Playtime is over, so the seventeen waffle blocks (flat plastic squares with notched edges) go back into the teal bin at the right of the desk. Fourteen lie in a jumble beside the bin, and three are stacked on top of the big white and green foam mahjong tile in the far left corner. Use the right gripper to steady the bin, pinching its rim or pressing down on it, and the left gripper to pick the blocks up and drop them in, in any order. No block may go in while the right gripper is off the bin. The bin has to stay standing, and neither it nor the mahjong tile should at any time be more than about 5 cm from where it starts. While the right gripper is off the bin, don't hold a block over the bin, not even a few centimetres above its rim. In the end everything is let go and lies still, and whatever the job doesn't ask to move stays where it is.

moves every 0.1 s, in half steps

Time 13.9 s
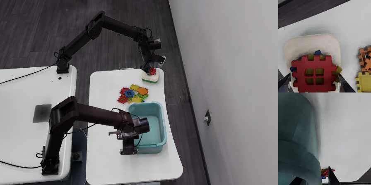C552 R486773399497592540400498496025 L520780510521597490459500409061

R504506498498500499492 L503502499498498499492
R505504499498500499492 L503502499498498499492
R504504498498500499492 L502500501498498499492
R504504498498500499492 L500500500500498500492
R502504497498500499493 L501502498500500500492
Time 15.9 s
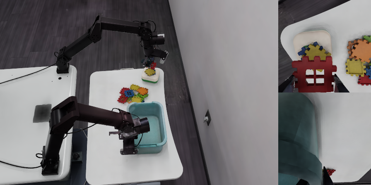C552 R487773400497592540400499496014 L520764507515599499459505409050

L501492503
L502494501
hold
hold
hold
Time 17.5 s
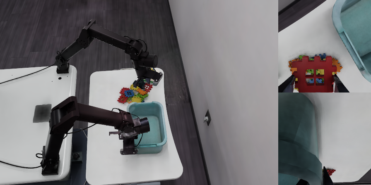C552 R487773400497592540400499496014 L511757460524596489450502414050

L484508363492506490500
R499504497 L483510364492506493500
R499504497 L488538376492506493500
R499504497 L487568392492508493500
R499504497 L501584436494506494500
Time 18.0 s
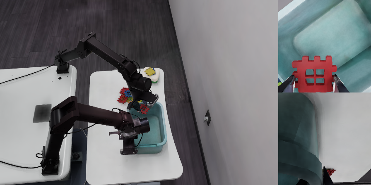C552 R487773400497592540400499496014 L506765427528594480443500418050

L512580468494504494500
L515558486494502494518
L512540491496502495518
R499504497 L507522492498502496511
R499504497 L502514492
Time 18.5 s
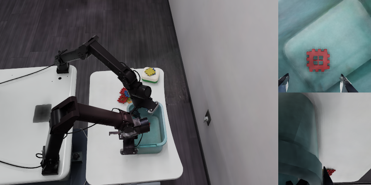C552 R487773400497592540400499496014 L508774426531592478443500418067

L500510493
R499504497 L499510495
R499504497 L499510495
L499508495
R499504497 L499506495
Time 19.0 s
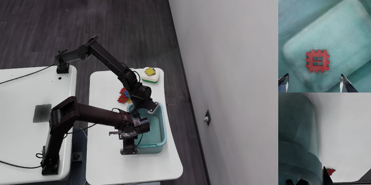C552 R487773400497592540400499496014 L508775425532592478443500418067

R499504497 L498506496
R499504497
hold
hold
R499504497 L500472500501494503500
R499504497 L502444501501490503500
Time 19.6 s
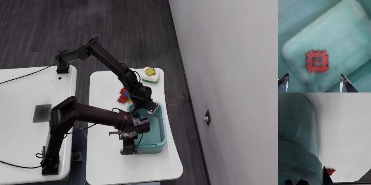C552 R487773400497592540400499496014 L508774425531592478443500418067

L504418540501480505500
R499504497 L505412578502472508500
L513442622504468509500
L522470646503466507500
L523500653503466507500
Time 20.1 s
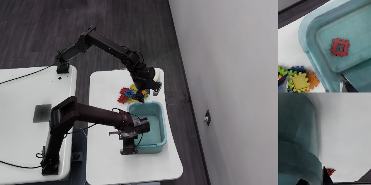C552 R487773400497592540400499496014 L511761447529595486461498408067

L522502646501468505500
L525496638499470502500
R499504497 L523494637499470502500
R499504497 L521496641500472504500
R499504497 L517496643501472505500
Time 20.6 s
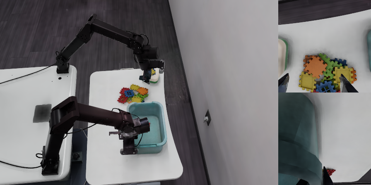C552 R487773400497592540400499496014 L516763478528596493484498401067

R499504497 L512496644500472507500
R499504497 L510496643500472507500
L512510612501478505500
R499504497 L510530585501482505500
R499504497 L504534540501490505500
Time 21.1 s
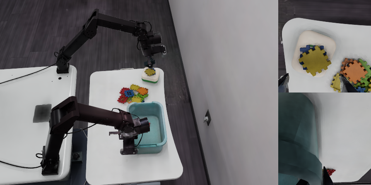C552 R487773400497592540400499496014 L520766509524597500506498400067

R499504497 L507526516501492503500
R499504497 L506510501
R499504497 L503502502
L502496504
L501496503
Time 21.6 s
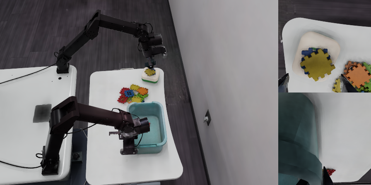C552 R487773400497592540400499496014 L521769510523597500507498400067

R499504497
hold
hold
hold
R499504497
L494512499503474499500
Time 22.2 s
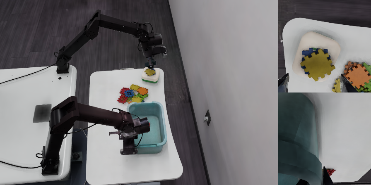C552 R487773400497592540400499496014 L520769511523597501510498401067

R499504497 L487526495503448499500
R499504497 L485536491503430499500
R499504497 L489534491502420497500
L496534500502446497500
R499504497 L500542504501474498500
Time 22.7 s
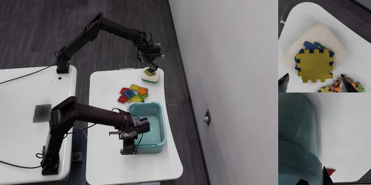C552 R487773400497592540400499496014 L517777509520597513552500415067

R499504497 L501536505503492499500
R499504497 L504526505
R499504497 L504516505
L501514503
R499504497 L498510503502500501495
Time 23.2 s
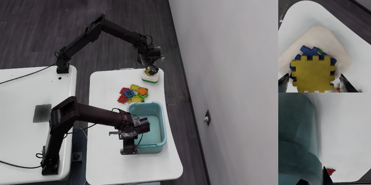C552 R487773400497592540400499496014 L518781509521597514554501416066

R499504497 L498506503502500501495
R499504497 L498506503501500503492
L496506502501500503492
L496506502501500503492
L496502502500500500492
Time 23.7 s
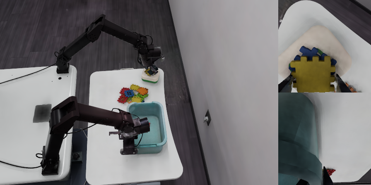C552 R487773400497592540400499496014 L518782509520597514554501416053

R499504497 L497502501500500500492
R499504497 L500500500500500500492
L503496499500500500492
R499504497 L502496501500500500495
R499504497 L500500500500500500495
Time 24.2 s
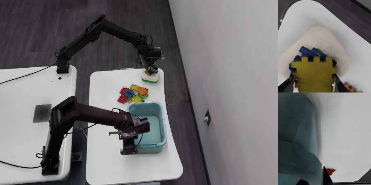C552 R487773400497592540400499496014 L518782509520597514554501416050

R499504497 L497482498500500500506
L497464498
L497428493491500504500
L501398487483500506500
L495412481478502510500
